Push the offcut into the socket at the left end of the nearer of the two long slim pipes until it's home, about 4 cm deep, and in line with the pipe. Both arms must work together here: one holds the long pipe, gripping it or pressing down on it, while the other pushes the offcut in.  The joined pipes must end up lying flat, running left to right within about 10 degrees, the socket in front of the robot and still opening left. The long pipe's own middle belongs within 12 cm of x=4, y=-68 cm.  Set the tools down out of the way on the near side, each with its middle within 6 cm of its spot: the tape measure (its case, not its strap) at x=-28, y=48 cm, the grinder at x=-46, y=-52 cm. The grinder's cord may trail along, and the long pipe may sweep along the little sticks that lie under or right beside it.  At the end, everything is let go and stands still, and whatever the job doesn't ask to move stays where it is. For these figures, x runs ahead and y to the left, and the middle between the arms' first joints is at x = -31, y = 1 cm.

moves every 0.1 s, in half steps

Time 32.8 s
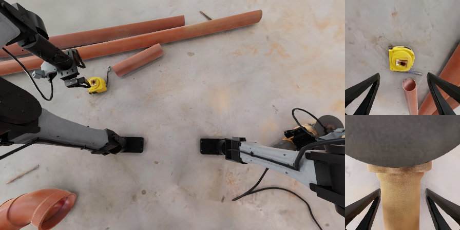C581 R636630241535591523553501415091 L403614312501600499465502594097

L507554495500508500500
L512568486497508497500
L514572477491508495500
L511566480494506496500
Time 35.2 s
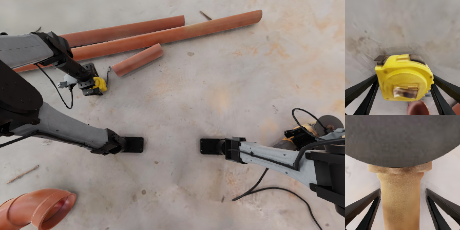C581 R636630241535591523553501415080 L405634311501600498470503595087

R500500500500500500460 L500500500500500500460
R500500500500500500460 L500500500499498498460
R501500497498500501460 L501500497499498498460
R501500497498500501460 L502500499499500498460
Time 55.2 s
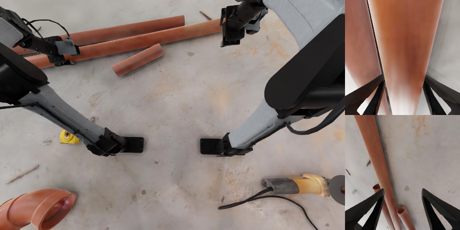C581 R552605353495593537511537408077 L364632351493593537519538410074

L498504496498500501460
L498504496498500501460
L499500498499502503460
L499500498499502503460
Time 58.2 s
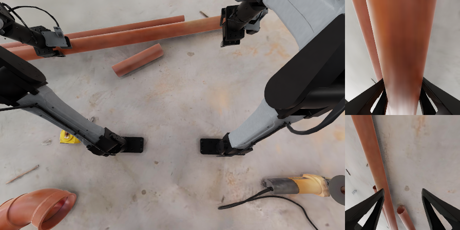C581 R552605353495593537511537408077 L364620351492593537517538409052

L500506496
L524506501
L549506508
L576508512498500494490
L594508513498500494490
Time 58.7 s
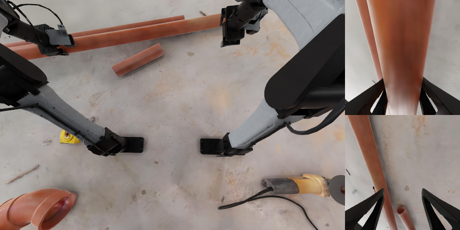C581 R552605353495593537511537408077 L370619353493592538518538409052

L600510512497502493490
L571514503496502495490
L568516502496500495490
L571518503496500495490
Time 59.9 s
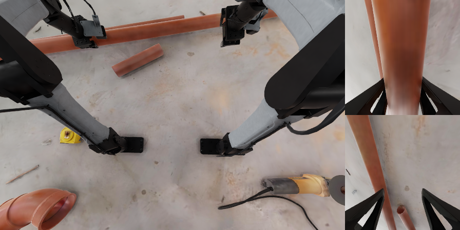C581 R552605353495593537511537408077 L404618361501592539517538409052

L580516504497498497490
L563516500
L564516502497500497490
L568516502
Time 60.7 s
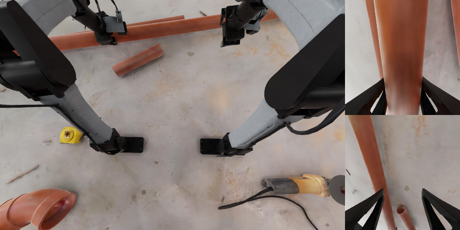C581 R552605353495593537511537408077 L429618366507592539516538409052

L573516509498498496490
L559516506
L561516511
L563516517499498498490
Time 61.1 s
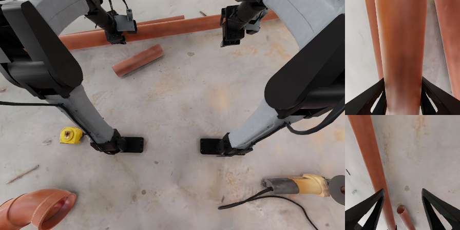C581 R552605353495593537511537408077 L440618366509592538516537408052

L575516523501498497490
L557516522
L560522525
L563530526497498499490
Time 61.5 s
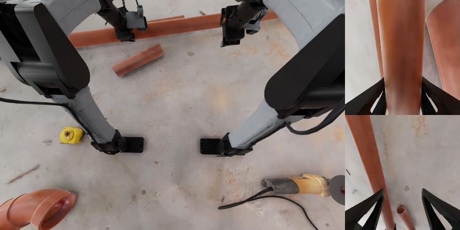C581 R552605353495593537511537408077 L452615368512591540516538409052

L572534533497498499490
L556540525
L559546521496498500490
L563544521
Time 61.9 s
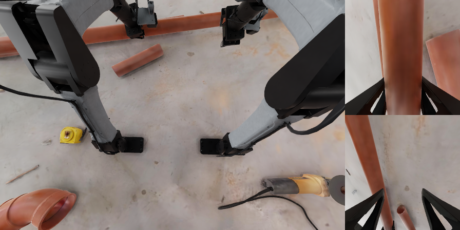C581 R552605353495593537511537408077 L463615371515590541516539409052

L574542528496498500490
L559540523
L561540522498498501490
L564538523498498501490
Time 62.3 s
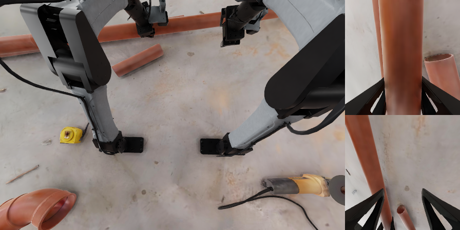C581 R552605353495593537511537408077 L474616373517590540516538409052

L573538530498498501490
L556538526
L561538527498498501490
L563540526
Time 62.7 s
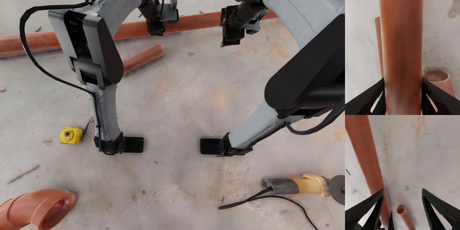C581 R552605353495593537511537408077 L486616376519590539515537408052

L553540528
L544556523501496502490
L534568518
L517564519500496504490
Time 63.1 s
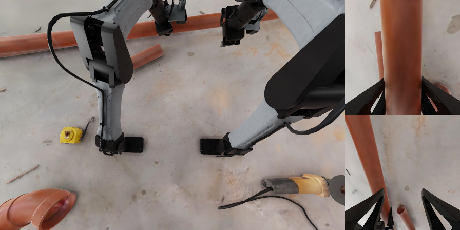C581 R552605353495593537511537408077 L493618377521589539515537408052

L505570517500494506490
L499568518502496506490
L495572515501496508490
L492582501495496509490
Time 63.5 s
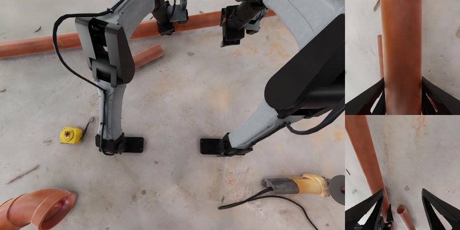C581 R552605353495593537511537408077 L495620380522587543517540410052

L489590494491496510490
L489584494492498512490
L490580496494498511490
L490582498494498511490
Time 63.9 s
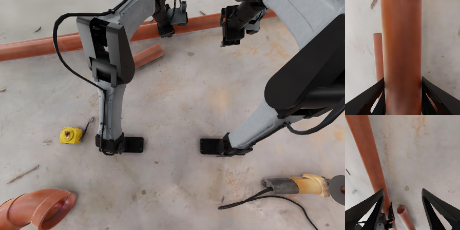C581 R552605353495593537511537408077 L495623380522588543518539410052

L490586496494498511490
L490586496492498512490
L489584494492498512490
L487580495492498512490
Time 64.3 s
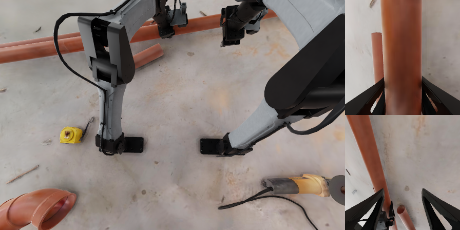C581 R552605353495593537511537408077 L495624380523587543518539410052

L487578495493498514490
L487576495493498514490
L486578493493498514490
L487576495493498514490
L485570491490498513490
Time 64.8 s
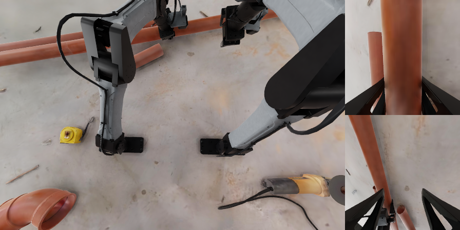C581 R552605353495593537511537408077 L496628380523588542519539410052

L485556489493498514490
L484534492496500512490
L486514497501504513490
L487504501503504512490
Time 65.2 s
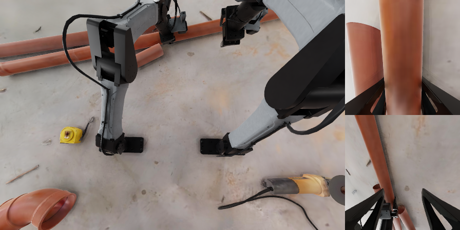C581 R552605353495593537511537408077 L496633379522589540520536409052

L487504501502504510490
L487504501502504510490
L487504501502504510490
L487504501502504510515
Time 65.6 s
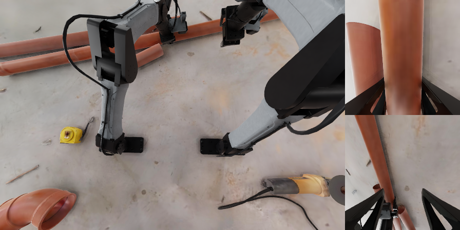C581 R552605353495593537511537408077 L496633379521589540520536409052

L489504500501504508515
L489504500500504506513
L496510495
L500510494494494496500
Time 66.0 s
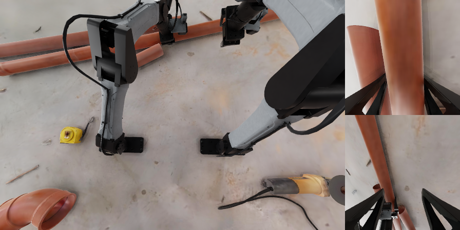C581 R552605353495593537511537408077 L495632380518589542513540409066

L501510493493494494500
L498480486493494494500
L493452477493494494500
L493428479498496494500
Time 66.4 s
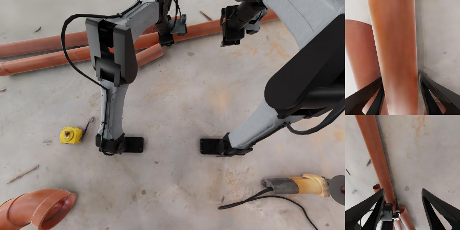C581 R552605353495593537511537408077 L493631377516591538513536408066

L492404482503496492500
L486392478504494490500
L484400476502494488500
R479504517503498501500 L465432463492488486500
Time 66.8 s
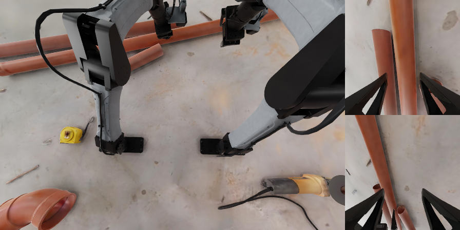C581 R552605353495593537511537408077 L492617374516590540514538409066

R457508533503496501500 L450462452483484481500
R447512539504496500500 L448482448480482478500
R442516543504496500500 L449490445478482474500
R445514549504498500500 L453494439477482471500
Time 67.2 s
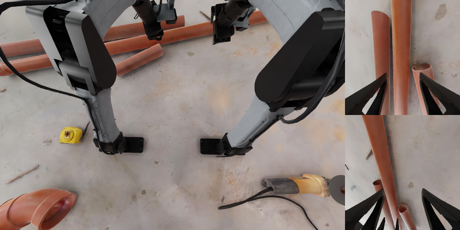C581 R544607358493592537515538409077 L482612367517592535523531408066

R453510548506498500500 L461496443478484472500
R452512546506498500500 L458496442477482471505
R454512545506500500500 L461496443480482472505
R456510546507500497500 L464496444480482472500
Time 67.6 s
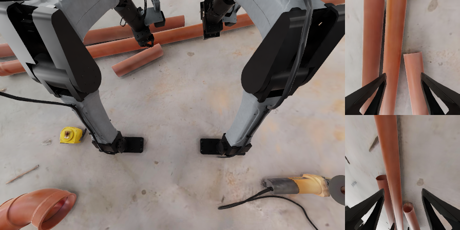C581 R533609366490591540518541411077 L471612358522594527536518408071

R474510530 L482494462486488476500
R482508525 L491494467486490478500
R487506527504504498500 L492496466487492479500
R485506526504502498500 L490498465487490479500
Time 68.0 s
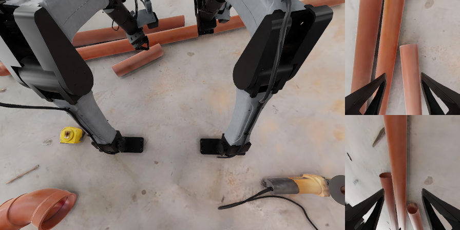C581 R528609371489590543519544412077 L466612354526594522541510409071

R485512517 L490494470490490480500
R488512514 L493494473490492482500
R490510513 L498494475490494482500
R492508512500502496500 L499496477492494482500
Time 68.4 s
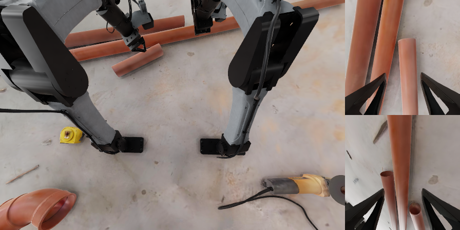C581 R525610373488590543519544412077 L463612351528594520544506411071

R492508512 L497496477493494483500
R492510512500502496500 L497496477493492483500
R498510510 L501494482494494485500
R502510506 L506494484494496485500
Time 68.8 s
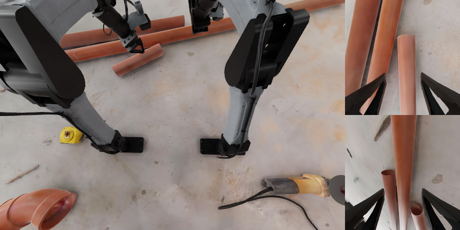C581 R523610375488589543520545413077 L461612349529594519546503411071

R505508502 L510496487495496487500
R506506504 L511494491497496488500
R505506502 L511494491497496488500
R505506502 L511496491497498488500
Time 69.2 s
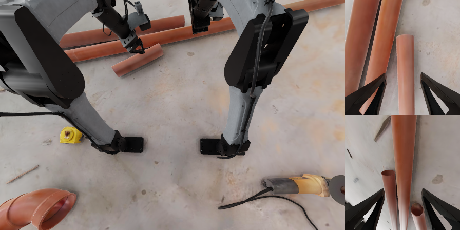C581 R523610375489589543520545413077 L462612348531593518547502412071

R504506500 L508496492498498490500
R504506500 L505496496499498492500
hold
hold
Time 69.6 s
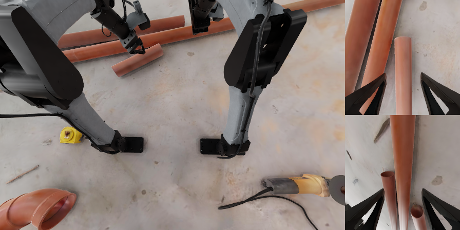C581 R524611375490590543520544412077 L462611348534592517548499412071

hold
hold
hold
R496528510 L509528507
R492554518 L520556511
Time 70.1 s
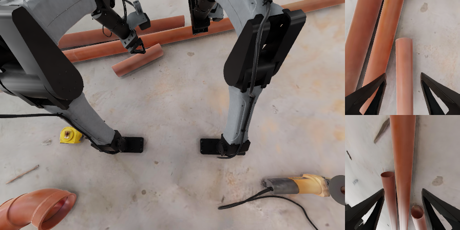C581 R524613376491589544519545413077 L463612349535591520548501413071

R490566524496500500500 L525570507
R492566518 L527578502493500503500
R493550520 L530584500488502503500
R494532522 L527586497486502504500
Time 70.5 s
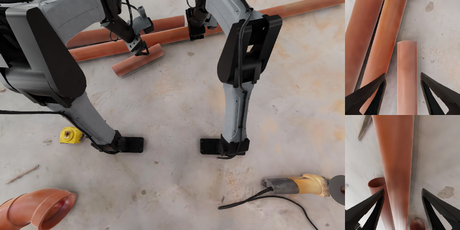C581 R523625378491591540520541411077 L466619352536591523549503413071

R493518525505500502500 L522580495487502505500
R494508518 L515562494489502505500
R495508515 L515556494491502504500
R495506515 L514556496492502506500
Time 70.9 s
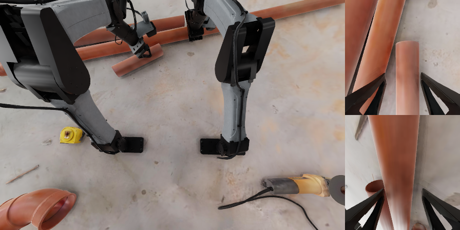C581 R522628381491591540520541411077 L467623352536591523549502413071

R495510515 L515560494490502506500
R495512513 L516560491489502505500
R496508512 L511556491490502506500
R496506512 L510554492490502506500
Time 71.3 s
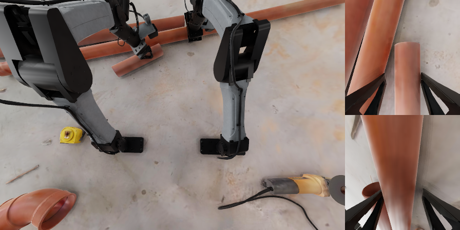C581 R522630382491591540520541411077 L468625353536591522549502413071

R495506513 L510558494490502506500
R496504510 L510556494492502506500
R497500508 L508552492492502506500
R497498508 L505546491490502506500
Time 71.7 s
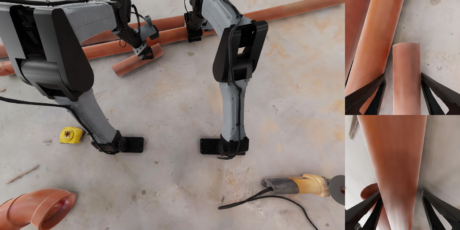C581 R522631382491591541519541411077 L469627353537590522549502413071

R497496508 L505544491490502506500
R496496506 L505542491490502506500
R498496505 L505540491492502506500
R497498503 L504530494494500507500
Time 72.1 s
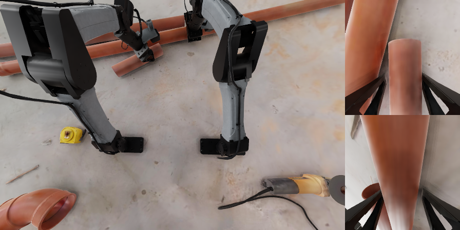C581 R522631383491591541519542411077 L470631352535592519548499413071

R497498503 L502514499
L500504500
hold
hold
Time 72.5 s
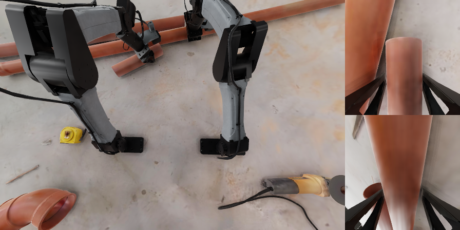C581 R522631383491590542519543412077 L470632352534592518549500413071

R499502498500498500460 L501500502500500500460
R499500498500498500460 L501500502499500498460
R499502498500498500460 L501500502499500498460
R498502496500500500460 L501500502499500498460
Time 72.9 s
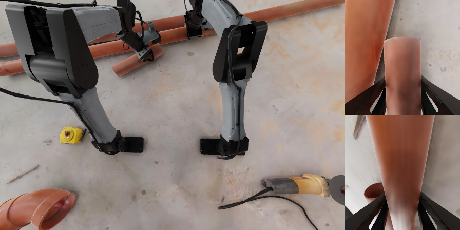C581 R522631384491590542519543412052 L470632352533592518549500413053

R500502496500500500460 L501500502500500500460
R500502496498500501460 L501500502499500498460
R500502496
hold
R500502496
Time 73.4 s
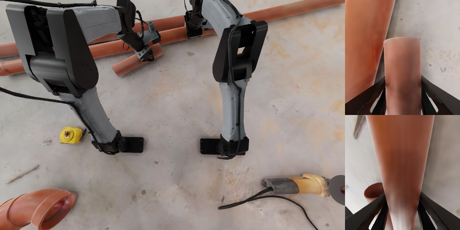C581 R522631384491590542519543412052 L470632352533592518549499413053

R500502496
R500502496
R501502497
hold
R501502497
R499502498
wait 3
R501494497 L502484499
R501488497 L502470499
R500482500 L500460500
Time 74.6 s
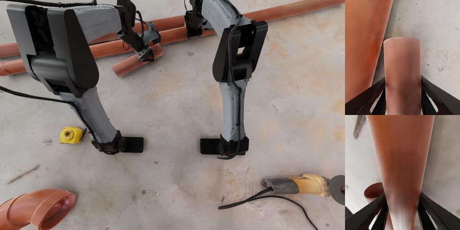C581 R522631383491590542519543412052 L470632351534593515549496413053

R501476502 L499452507
R500474504 L498448512509500501490
R499470509 L499450509510500502490
R498468510 L499448507510500502490
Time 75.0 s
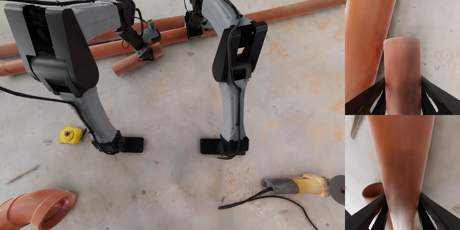C581 R522631382491591540519541411052 L470630350535593514548495413053

R498466510506500500490 L498444510510500502490
R498464512506500500490 L496438512512500502490
R498462512507498501490 L495438515512500502490
R495462515509498501490 L496444512512500502490
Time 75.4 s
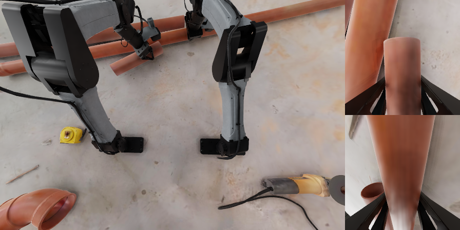C581 R522631382491592539519540410052 L470628350535593513548494413053

R495462515509500501490 L496450512513500501490
R498462516509500501490 L498454510512500502490
R495462515510500502490 L497454508512500502490
R496462517510500502490 L498454510512500502490
